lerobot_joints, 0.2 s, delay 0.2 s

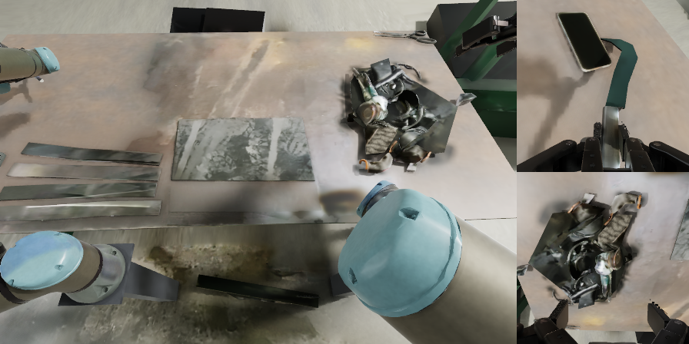R joints 45 -128 112 -96 -71 -41, 370 -497 416, 48 0 -88, -1 100 -1, 87. L joints 111 -44 77 -159 -88 -219, 758 887 85, 53 24 -81, 77 -53 35, 21. Camera -114 0 749, 50 -2 -87, -3 -100 1
{"right_j1.pos": 45.5, "right_j2.pos": -127.8, "right_j3.pos": 111.5, "right_j4.pos": -96.0, "right_j5.pos": -71.0, "right_j6.pos": -41.0, "right_grip.pos": 100, "left_j1.pos": 111.3, "left_j2.pos": -43.5, "left_j3.pos": 77.1, "left_j4.pos": -159.1, "left_j5.pos": -88.1, "left_j6.pos": -218.6, "left_grip.pos": 24}

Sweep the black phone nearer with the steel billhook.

{"right_j1.pos": 45.5, "right_j2.pos": -127.8, "right_j3.pos": 111.5, "right_j4.pos": -96.0, "right_j5.pos": -71.0, "right_j6.pos": -41.0, "right_grip.pos": 100, "left_j1.pos": 111.4, "left_j2.pos": -43.8, "left_j3.pos": 77.2, "left_j4.pos": -159.0, "left_j5.pos": -88.2, "left_j6.pos": -218.4, "left_grip.pos": 0}
